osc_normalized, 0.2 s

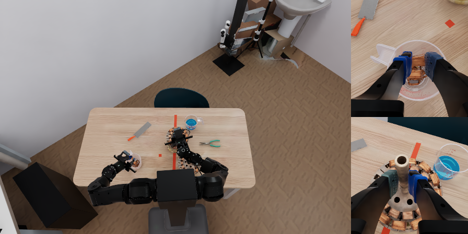R 374 -17 187, 84 14 -53, 21 -98 6, 14. L 256 262 121, 61 -48 -62, -63 -78 -1, 18. Camera -161 -8 1370, 48 -1 -88, -6 -100 -2

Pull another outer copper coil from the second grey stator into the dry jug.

[-0.026, 0.003, -0.124, -0.006, 0.059, -0.002, 1.00, -0.006, 0.024, -0.028, -0.004, -0.001, -0.001, 1.00]
